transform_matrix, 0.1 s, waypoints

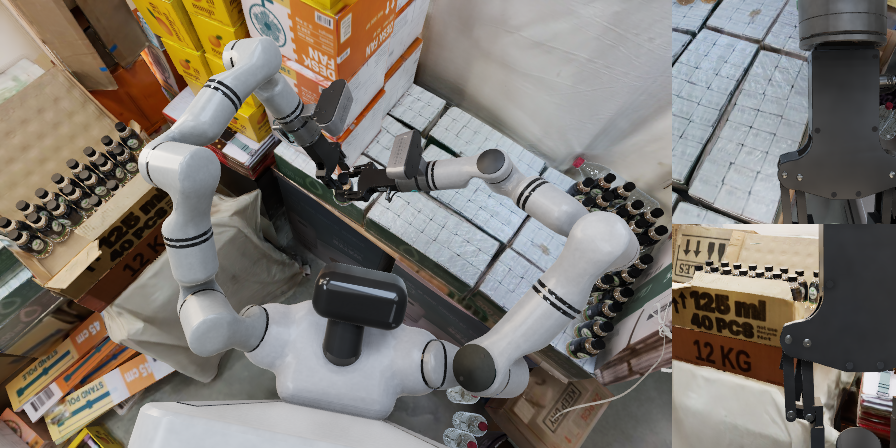R 348 52 266, 7 82 -57, 100 -9 0, 41. L 348 70 298, -6 -47 -88, -99 11 0, 44. Camera -85 -4 1073, 38 7 -92, 19 -98 0
right matrix: 0.054 0.996 0.075 0.348 0.569 -0.092 0.817 0.052 0.820 -0.001 -0.572 0.266; gripper: 0.041
left matrix: -0.097 -0.994 -0.056 0.348 -0.878 0.112 -0.466 0.070 0.469 0.004 -0.883 0.298; gripper: 0.044

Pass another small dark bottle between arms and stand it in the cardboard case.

right matrix: 0.056 0.995 0.083 0.349 0.568 -0.100 0.817 0.055 0.821 0.001 -0.571 0.266; gripper: 0.000
left matrix: -0.092 -0.994 -0.051 0.348 -0.877 0.105 -0.469 0.067 0.472 0.001 -0.882 0.295; gripper: 0.045
